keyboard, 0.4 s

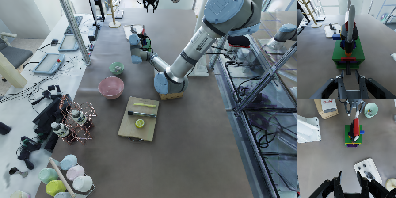R 25 661 1472, 0 100 0, -99 0 16, 54. L -66 865 1148, 10 80 60, 99 -1 -16, 44. Camera 1000, 1 81 59, 100 -1 0

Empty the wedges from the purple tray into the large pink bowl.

L> d1 f16 w13
